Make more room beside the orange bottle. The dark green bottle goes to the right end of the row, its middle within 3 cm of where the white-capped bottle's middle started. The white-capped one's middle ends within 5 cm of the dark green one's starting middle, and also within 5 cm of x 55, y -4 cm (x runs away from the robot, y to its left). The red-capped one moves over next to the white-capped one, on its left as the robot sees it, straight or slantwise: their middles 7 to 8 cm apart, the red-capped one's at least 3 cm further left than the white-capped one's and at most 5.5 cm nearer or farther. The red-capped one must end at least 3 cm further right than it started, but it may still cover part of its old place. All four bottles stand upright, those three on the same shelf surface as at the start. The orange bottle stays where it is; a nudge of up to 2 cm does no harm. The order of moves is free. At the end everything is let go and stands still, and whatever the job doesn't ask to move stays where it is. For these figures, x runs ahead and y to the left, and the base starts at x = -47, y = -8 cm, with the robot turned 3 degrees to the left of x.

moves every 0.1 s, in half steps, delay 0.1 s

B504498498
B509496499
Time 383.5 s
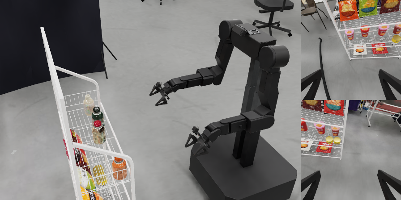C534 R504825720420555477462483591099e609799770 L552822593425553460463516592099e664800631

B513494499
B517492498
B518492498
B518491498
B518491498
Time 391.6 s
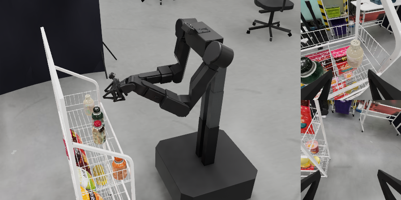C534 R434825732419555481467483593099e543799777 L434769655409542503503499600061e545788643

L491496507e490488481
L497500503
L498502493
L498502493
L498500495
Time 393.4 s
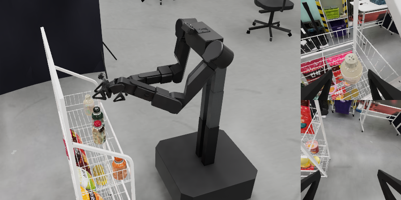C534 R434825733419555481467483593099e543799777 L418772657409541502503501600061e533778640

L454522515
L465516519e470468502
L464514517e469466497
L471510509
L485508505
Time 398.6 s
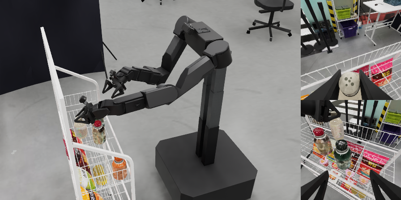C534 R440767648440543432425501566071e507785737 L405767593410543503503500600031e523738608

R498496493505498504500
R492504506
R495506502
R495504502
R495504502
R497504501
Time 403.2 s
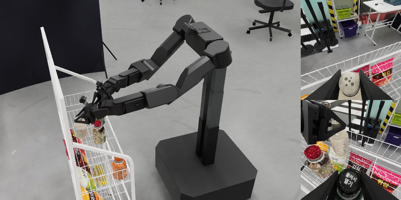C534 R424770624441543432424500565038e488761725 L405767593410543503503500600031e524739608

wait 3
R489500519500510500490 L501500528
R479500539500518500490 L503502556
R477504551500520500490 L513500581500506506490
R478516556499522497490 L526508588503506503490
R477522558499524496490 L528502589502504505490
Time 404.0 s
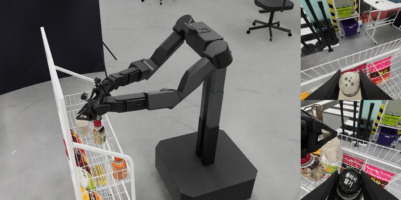C534 R420767630433542439432498573038e488762727 L407768601411545501502502600031e527747609

R489520536501514496490e497506520 L516490563504504508490
R487516536501514498490e495502519 L523482561502506507490
R483506543502518501490 L539490557
R479500548499522502490 L552500568
R490506528500512500490 L541512547
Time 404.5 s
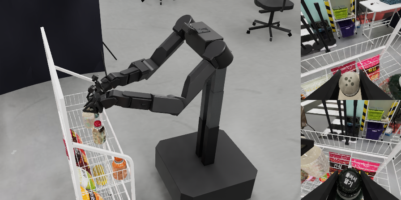C534 R414769642423543452447500585038e488763731 L414766615410543502503501600031e533760612

R486516538501512498490 L538504541
R479520552501518496490 L539496540
R478518556501518496490e496504524 L540496548
R485516541501512498490e494502521 L533506537
R491522526503506499490 L520520526
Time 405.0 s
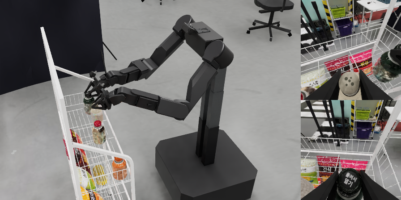C534 R408769653418543463459500591038e487764733 L423768624410543503503501600031e540770615

R498522512500504500490 L510528519
R501526509 L507530515
R502536511502504494490 L508532513
R502538511502504494490 L508530513
R502538511502502494490 L506528513
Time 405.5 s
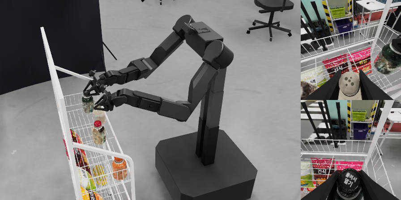C534 R407769656415541465462499592038e486764735 L425771626409542503503501600031e543773616

R501540509 L506530513
R501542509e500504506 L505532510
R500544511502504494490e500502506 L505534510
R500536511507502498490 L505528508
R500526506 L505524510
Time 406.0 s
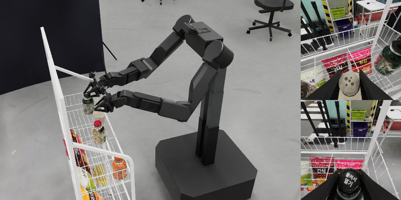C534 R406773657415541466463500593038e486764736 L425773626409541503503501600031e543774616

R503524503 L505520510
R501524504 L505522510
R503522503 L505520510
R502522505 L505520510
R503520503 L504514508
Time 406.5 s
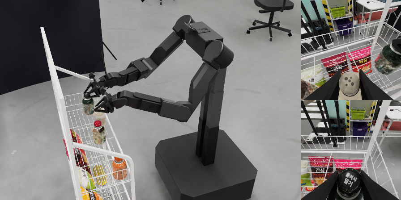C534 R406773657415541466463499593038e486764736 L425774627409542503503501600031e544774616

R501518503 L503508503
R501514503 L499504502
R502508501
hold
hold
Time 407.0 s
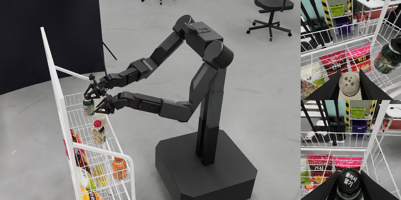C534 R407776657416543467463499593038e487765737 L426777627410543503503500600031e544775617

hold
R500498500498500499521 L500498500500500500523
R500498500498500499521 L500498500500500500523
R500498500500500500518 L500498500500500500519
hold
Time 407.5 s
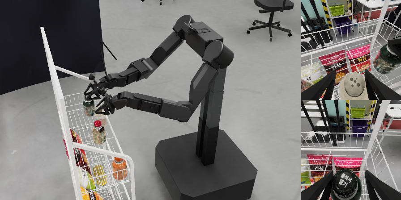C534 R407776657416543467463499593056e487765737 L425777628410543503504500600051e544775617

hold
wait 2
R518494509 L518492498
R537492515 L535484498
R568488524 L563476495
R592500533 L588484481
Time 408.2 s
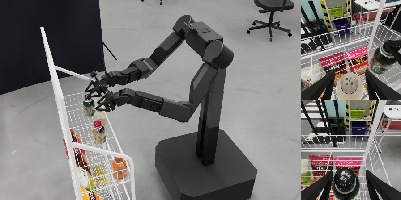C534 R410772660415542468464500593057e487767740 L428772630409542504505501600052e546776617

R598500546500490500500 L598482463502492501500
R595494555497486501500 L597472456501490503500
R581500576499486504500 L585476441499486502509
R576510583499482504500 L575488421499480502509
R573516586500482500500 L549500405500478500510
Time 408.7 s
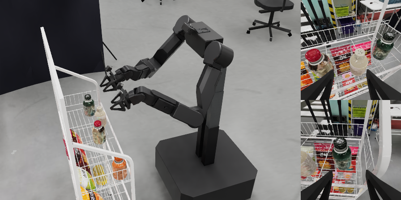C534 R431772675418542462458500591057e494776759 L448766621409542497497500600058e560781612

R569514586500484500500 L528510398499476497506
R557508572498486499500 L500514413499482497505
R545504563498490499500e546512578 L480520427499490496500
R531502545498494499500e537510551 L475518444501494496500
R523504532498496499500 L481508453501494498500
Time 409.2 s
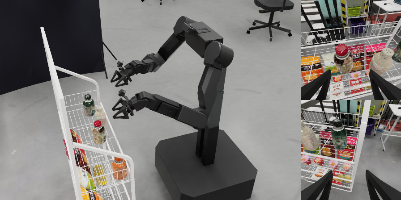C534 R445775692424543452446499584057e502779782 L450767605410541486485500599066e564780608

R510504519 L494514470501496496500
R502504511 L501512479
R501506504 L504508484
R501506503 L504506484
R501508504 L504506484
R501506504 L504506484
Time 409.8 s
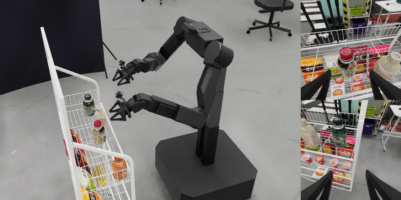C534 R446775695424542450445498583057e505779787 L448767602410542485484500599066e563779607

R501506503 L503504486
R502504501 L503502491
L501500496
hold
hold
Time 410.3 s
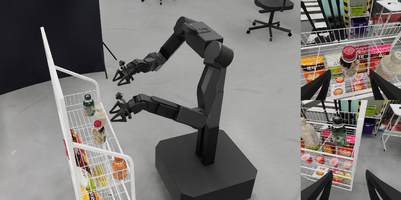C534 R447776695424543450445499583057e505780787 L448768600411542485483500599066e563778607

hold
L477512494
L453524489
L436534490
L427540501
L439538510
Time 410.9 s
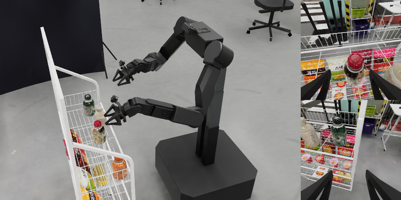C534 R447776695424543450445499583057e505780787 L440770595410540483482500598066e558775606

L449532507
L453526506
L462520512
L475514516
L483514517
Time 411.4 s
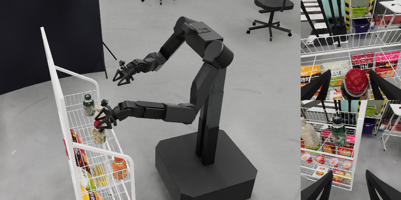C534 R447776695424543450445499583057e505780787 L430774593411542484481499598066e549771608

L487510519499502497460
L491506520499502497460
L493504521498504499460
L493506519498502499473
L494508517499502497473
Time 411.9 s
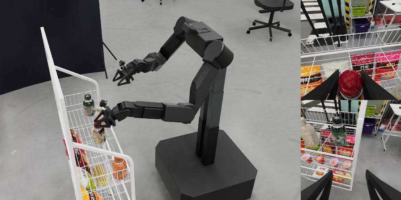C534 R447776695424543450445499583057e505780787 L428775593411542483481499598038e547770608

L493508519499504497473
L495496515
L495488513
L497472509
L497458508
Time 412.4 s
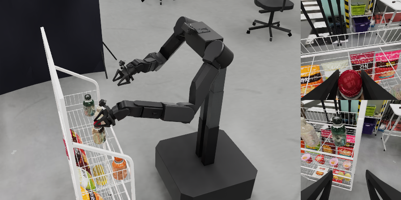C534 R447776695424543450445499583057e505780787 L428775594412544484482500598038e547770608

L497458508
L494460504499500508490
L494466504499500508490
L494468504499502508490
L494468504497502508490
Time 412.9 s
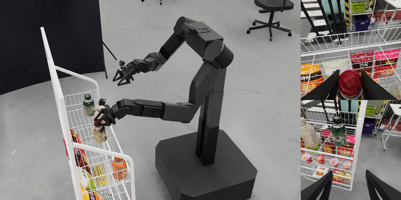C534 R447776695424543450445499583057e505780787 L428774594413546484482500598038e546769608

L494470504498502506490
L495474502
L497482501
L500494500
hold
